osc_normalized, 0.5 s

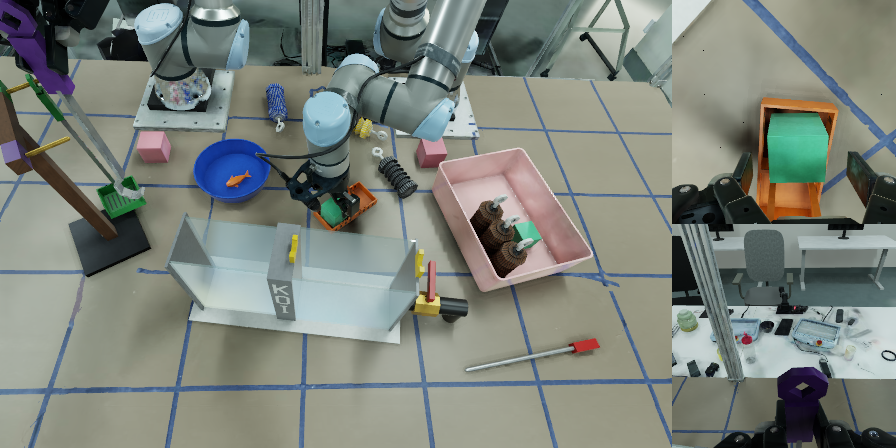R 570 -242 563, 84 4 -55, 5 -100 1, 23. L 402 58 68, -9 10 -99, -72 -69 0, 76. Camera 874 6 796, -50 7 -87, 2 100 7

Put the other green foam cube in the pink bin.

[0.000, 0.000, 0.000, 0.000, 0.000, 0.000, 0.99, -0.009, 0.010, -0.083, 0.004, 0.006, 0.000, 0.19]
